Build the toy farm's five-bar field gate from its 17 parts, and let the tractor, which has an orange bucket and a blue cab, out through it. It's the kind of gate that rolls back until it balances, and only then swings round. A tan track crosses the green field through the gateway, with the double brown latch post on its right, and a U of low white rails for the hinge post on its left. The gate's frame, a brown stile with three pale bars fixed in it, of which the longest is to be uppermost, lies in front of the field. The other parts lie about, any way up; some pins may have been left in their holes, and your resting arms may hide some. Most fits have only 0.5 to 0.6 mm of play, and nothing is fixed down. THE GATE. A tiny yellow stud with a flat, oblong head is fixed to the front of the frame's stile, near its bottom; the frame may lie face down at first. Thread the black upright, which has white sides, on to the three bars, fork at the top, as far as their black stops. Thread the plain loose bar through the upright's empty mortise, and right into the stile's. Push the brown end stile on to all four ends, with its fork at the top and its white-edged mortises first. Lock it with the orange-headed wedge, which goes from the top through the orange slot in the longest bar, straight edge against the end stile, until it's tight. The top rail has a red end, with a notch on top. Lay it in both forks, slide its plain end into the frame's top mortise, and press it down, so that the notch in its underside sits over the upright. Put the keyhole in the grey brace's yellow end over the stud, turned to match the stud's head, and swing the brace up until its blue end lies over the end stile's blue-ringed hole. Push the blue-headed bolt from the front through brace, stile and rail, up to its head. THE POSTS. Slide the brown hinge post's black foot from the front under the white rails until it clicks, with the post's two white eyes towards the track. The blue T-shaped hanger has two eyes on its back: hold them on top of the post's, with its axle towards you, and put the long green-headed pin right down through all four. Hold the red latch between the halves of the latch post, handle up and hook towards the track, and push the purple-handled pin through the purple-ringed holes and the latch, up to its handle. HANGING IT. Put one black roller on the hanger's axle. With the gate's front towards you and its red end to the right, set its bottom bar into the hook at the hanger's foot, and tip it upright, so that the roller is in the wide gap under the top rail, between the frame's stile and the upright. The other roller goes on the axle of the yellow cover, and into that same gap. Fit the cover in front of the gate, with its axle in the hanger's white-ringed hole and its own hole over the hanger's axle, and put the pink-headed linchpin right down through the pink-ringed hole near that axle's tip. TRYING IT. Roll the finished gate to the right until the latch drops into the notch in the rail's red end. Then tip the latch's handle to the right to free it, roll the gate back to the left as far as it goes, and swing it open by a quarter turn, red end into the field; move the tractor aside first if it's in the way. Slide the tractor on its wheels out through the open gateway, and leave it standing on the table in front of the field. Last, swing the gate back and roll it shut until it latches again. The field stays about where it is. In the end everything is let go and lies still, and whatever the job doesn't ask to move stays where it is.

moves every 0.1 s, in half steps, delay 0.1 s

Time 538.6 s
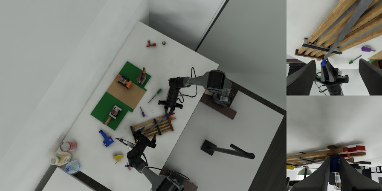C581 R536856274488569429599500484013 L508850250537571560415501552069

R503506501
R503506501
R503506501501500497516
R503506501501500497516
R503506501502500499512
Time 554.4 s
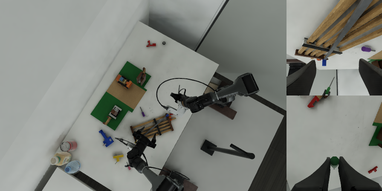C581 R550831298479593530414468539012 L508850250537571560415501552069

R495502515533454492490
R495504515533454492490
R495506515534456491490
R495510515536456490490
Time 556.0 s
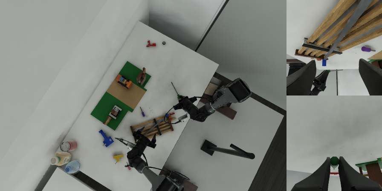C581 R554852302468578554410493457012 L508850250537571560415501552069

R506520526517498497490
R504520526517500497490
R504516526517500497490
R505506527517500497490
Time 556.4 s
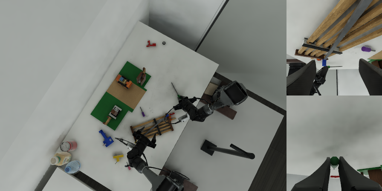C581 R555856303469578555410495456012 L508850250537571560415501552069

R505504527515500498490
R505504527518500499490
R505500527518500499490
R506502529517500497490
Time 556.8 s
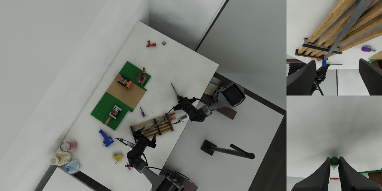C581 R554859302468577555410494457012 L508850250537571560415501552069

R507506528516500495490
R508506525514500496490
R509504523514500496490
R510502522511500496490
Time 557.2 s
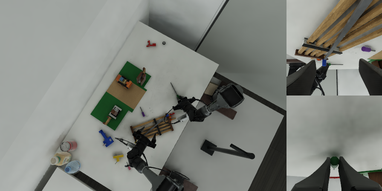C581 R554860303468576556410494456012 L508850250537571560415501552069

R510502522511500496490
R510502522511500496490
R509500520511500496490
R508500518511502496490
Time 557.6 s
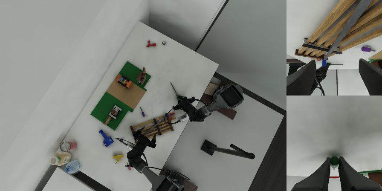C581 R554860303467576557411495455012 L508850250537571560415501552069

R509498516510502497490
R507496512506502499490
R506496510
R505496509
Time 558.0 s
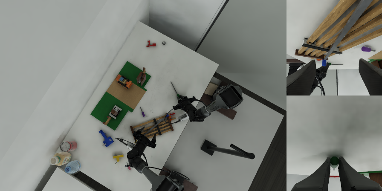C581 R555861304468575558411497455012 L508850250537571560415501552069

R501496506
R500496504
R499496503
R498496501
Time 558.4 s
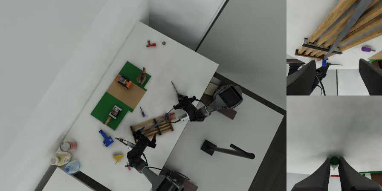C581 R555861305469574559411498455012 L508850250537571560415501552069

R498496501
R498498501
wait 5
R497498499500500500520
R497498499500500500520
R497498499500500500515
hold
hold
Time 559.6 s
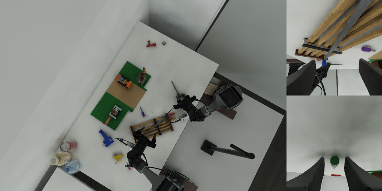C581 R556860306469574560410498456031 L508850250537571560415501552069

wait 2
R502488496
R506478494503500498500
R509468488
R510462482
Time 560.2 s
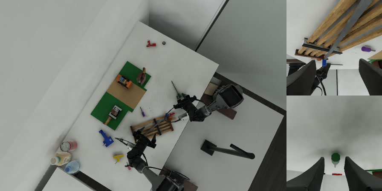C581 R556859306470573561410499457031 L508850250537571560415501552069

R507474484
R504486491
R500494496
R499496494
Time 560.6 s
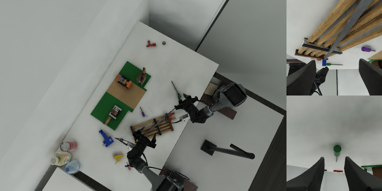C581 R557855304471573562409500458031 L508850250537571560415501552069

R497498495
R497498495
R497498495
R498498497
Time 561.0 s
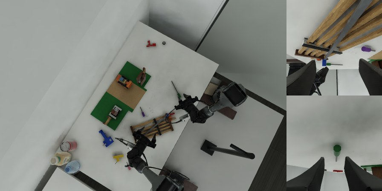C581 R557855304471573562410500457031 L508850250537571560415501552069

hold
hold
hold
hold
R502494503497508502500 L500488496496504500462
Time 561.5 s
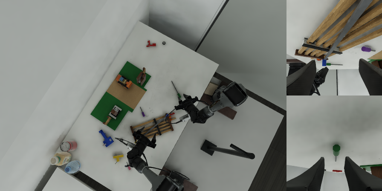C581 R557854304470573561410500457031 L508850250537571560415501552069

R503488510493518504500 L502476492491508501462
R508482518488530507500 L492478482481514507476
R515482526484542509500 L482486473473520513495
R517482529483546510500 L471502466466520520500
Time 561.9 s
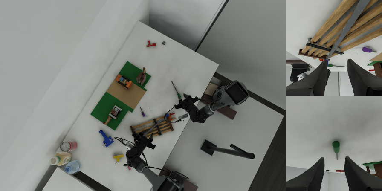C581 R557852305473575561407495465031 L508848247539575554417504555031

R517484529481548511500 L462514462463520524500
R516486528479550512500 L449520460461518528500
R517486525478550513500 L439524459460516531500
R516488523478550513500 L429524458461516532500
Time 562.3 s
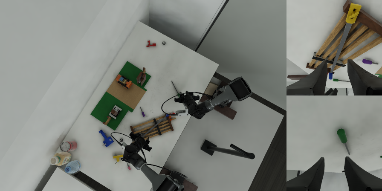C581 R560850309483579559402489486031 L503849242536586536422506563031

R515488521479548515500 L421522461463514536500
R513488518479548515500 L411516464462514538500
R512488516477548516500 L405512465464514542500
R508488514478548518500 L398504469465514544500
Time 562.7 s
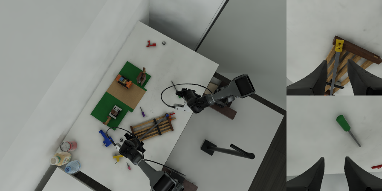C581 R564847313493585553403481517031 L491853235522597512427508568031

R507488512476546519500 L393498472466514545500
R501494506483532515500 L420494482477512537500
R499492505483532515500 L416490484478512538500
R498492504482536517500 L407484488478512541500
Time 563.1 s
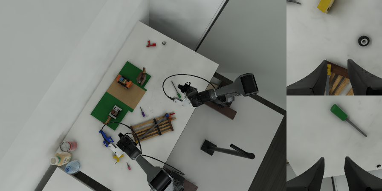C581 R566845316498589546410478538031 L480854231507600496429508570031

R495492503484530516500 L416482491482512536500
R495492503482532517500 L407476492481514539500
R493490504482534520500 L399472494479514543500
R489492502485530518500 L410470497482514541500
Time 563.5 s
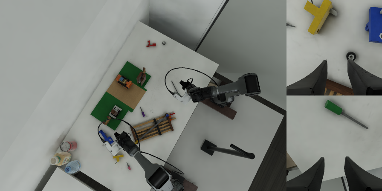C581 R568843317501591541419477553031 L471854230495599486430507572031

R488490503484530521500 L404464498481516543500
R488488503483534522500 L396458501480516544500
R485490502484530521500 L406458502482516541500
R480488502482532525500 L404454503479518540500
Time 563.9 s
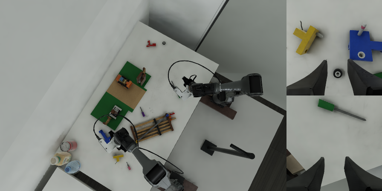C581 R570841319501594534432476569031 L458853230479595476433504574031

R477484504481538530500 L400452503477520539500
R476480507480542533500 L405468500482518532500
R472476507479544535500 L417486493487516526500
R468474509480544537500 L440484493493514520500
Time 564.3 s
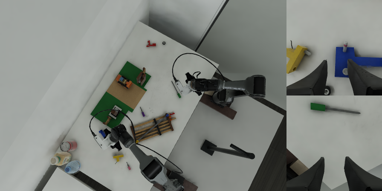C581 R571838320498597526450476583031 L449853230469590468436505577031

R468472512481546539500 L449474495496514521500
R468470512481546539500 L453462500499514522500
R467468515482546541500 L457460502499514522500
R463466517483546542500 L459460501498512520500
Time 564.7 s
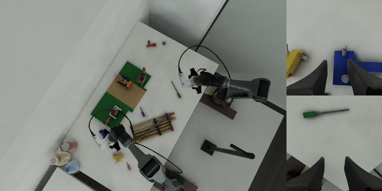C581 R571835321491598519474480594031 L447855229468589467437506577031

R463464520484546544500 L461460500498512520500
R460462523487546545500 L465462500498510517500
R460460526488546547500 L472468500498508513500
R457460530489546548500 L483480498498506508500
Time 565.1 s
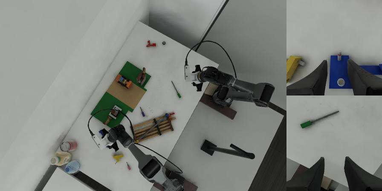C581 R572831323483597514499486599031 L444852230462587468440503580031

R455460531493542548500 L488488500499504505500
R456468528497534541500 L494492501
R457474530497532539500 L497496502
R460478531497532539500
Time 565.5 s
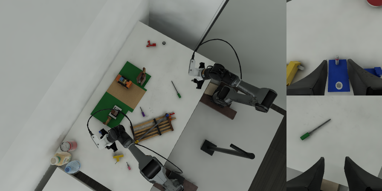C581 R572827325472595514519491598031 L442851229459586468441502581031

R460480531498528536500
R461486528501524534500
R461492528504520530500
R462498530504518530500
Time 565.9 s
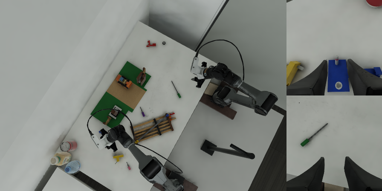C581 R572827326466593515529496595031 L442850230459586468441502581031

R462492530505516527500
R461488528505514525500
R460482526506512522500
R461482525506510522500
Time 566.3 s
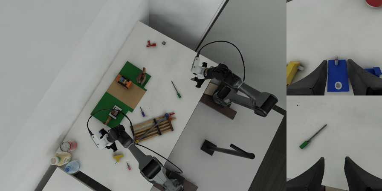C581 R572829326464592515533497594031 L442850230459586469441502581031

R461482525505510520500
R461482525505510520500
R465484523506510518500
R473486521506508515500
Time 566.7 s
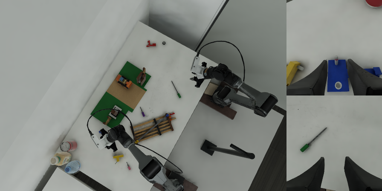C581 R571828327462591516534498594031 L442850230459586469441502581031

R480488517506506510500
R486492511504502507500
R492494507
R495496503
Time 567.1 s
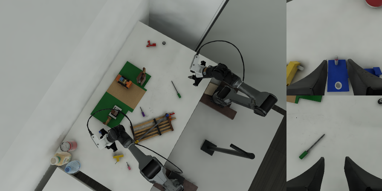C581 R568827329458589519538498593031 L442850230459586469441502581031

R497496502
R499496503
hold
hold
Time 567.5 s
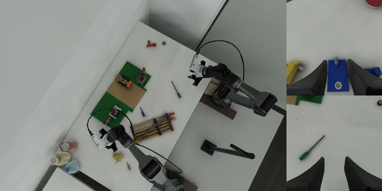C581 R567827329457588519538498593031 L442850230459586469441502581031

hold
hold
L498514497503498501500
L495526496503496501500
L497526495
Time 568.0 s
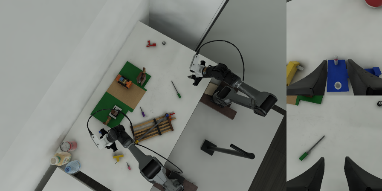C581 R567827329457588519537498593031 L442850230459586469441501581031

L497532490
L497534488502496499500
L497532488
L498528489
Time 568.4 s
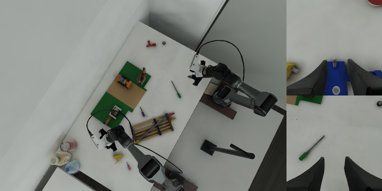C581 R567827329457588519537498593031 L441854230459586470440499580031

L498526489
L499526491
L498526489
L498526489
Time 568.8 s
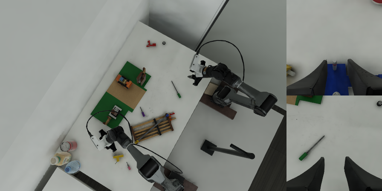C581 R567827330457588519537498593031 L440857229458586470440499580031

L501520490
L504516491
L505512492
L505510492
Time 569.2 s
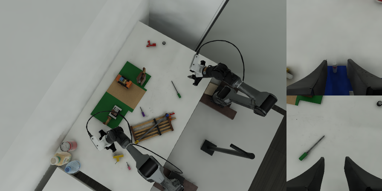C581 R567827330457588519537498593031 L439858229458586470440499580031

L505510492499498498468
L505510492499498498468
L503508494499498498483
L502506496499500498494
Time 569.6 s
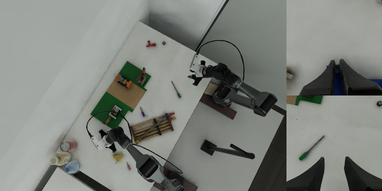C581 R567827330457588519537498593031 L440859228459586470440499580006

L502506496499500498494
L502506496499500498494
L502506496
L502506496
L502504496
L502504496
L501504497
L501504497
L501504497
L501504497
L501504497
L501504497
L502504499
L502504499
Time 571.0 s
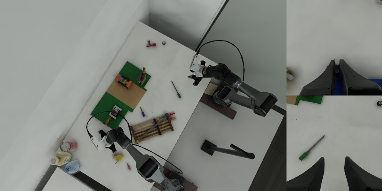C581 R567827329457588519537498593031 L439859228459586470440499580006

L503504501
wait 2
L505486497
L507470496498500497494
L519450496499508494494
L528428500501516490494
L536426506505530488494
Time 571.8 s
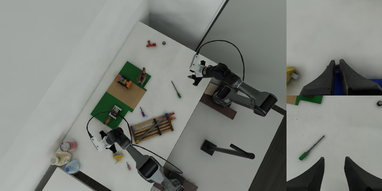C581 R567827329457588519537498593031 L441858226462587469441503581006

L539430514506538487494
L544446516508542486494
L546458519509544483494
L544464520511546484494
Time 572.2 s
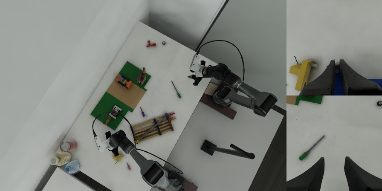C581 R567827329457588519537498593031 L449853225468591474459511591006

L544468523512546486494
L542470524513546487494
L544472527513546487494
L544474527516546488494
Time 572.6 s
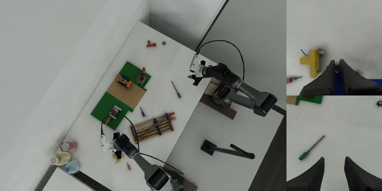C581 R567827329457588519537498593031 L458852225476595482484514598006

L545476529518546487494
L543478530520546491494
L544478532520546491494
L543478533522546494494
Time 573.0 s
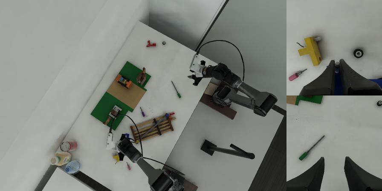C581 R567827329457588519537498593031 L467852225484598490511511599006

L543480533524546493494
L544480535525546495494
L542480536526546496494
L541480538527544498494
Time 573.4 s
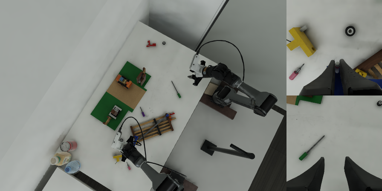C581 R567827329457588519537498593031 L476852226491600499537504593006

L541480538530544499494
L541480538531542501494
L539480539532542502494
L537480539533542504494
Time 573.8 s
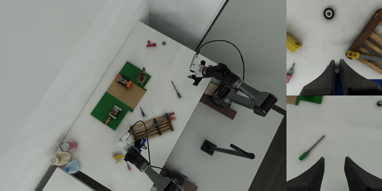C581 R567827329457588519537498593031 L485852227498600510560494580006

L535480540534542506494
L534480538533540509494
L532480539534538510494
L531480540535538512494
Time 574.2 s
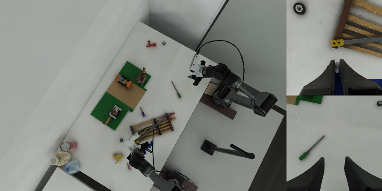C581 R567827329457588519537498593031 L493852228503598521579485560006

L530480538536536514494
L527480538535536516494
L524482537533534517494
L522484533533532520494
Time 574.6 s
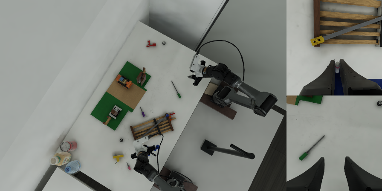C581 R567827329457588519537498593031 L500851229505595531591483539006

L519484533534532522494
L517486529532530523494
L515488529533528525494
L508498525528520523494
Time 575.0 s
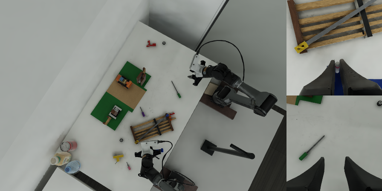C581 R567827329457588519537498593031 L507852229505590543599490510006

L502506522524514521494
L493512523519504512494
L487512526515496505494
L485512525512492500494
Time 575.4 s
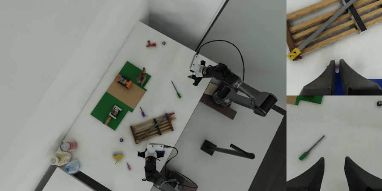C581 R567827329457588519537498593031 L510855229501587550600500497006

L485512523508490498494
L487510522507490496494
L490506522507490496494
L490508522507490496494
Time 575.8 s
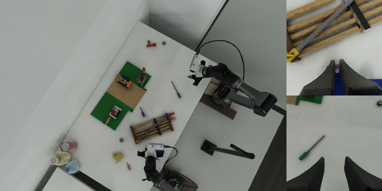C581 R567827329457588519537498593031 L509858230500586551600502496006

L490508522507490496494
L492506521507490496494
L491502519507490496494
L491502517504492495494
